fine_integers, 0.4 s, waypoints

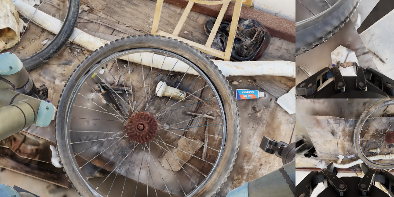R 374 -373 447, 50 -4 -86, 1 100 -3, 87. L 367 454 45, 1 0 -100, -88 47 -1, 46. Camera 3 -158 1218, 43 18 -89, 38 -92 0
37363,-37259,44721,70,26131,-486,8742,36700,45409,4502,-16090,26913,-44,4569

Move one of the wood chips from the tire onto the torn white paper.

37363,-37259,44725,70,26130,-486,8746,36762,45437,2956,-16126,26903,-45,1152
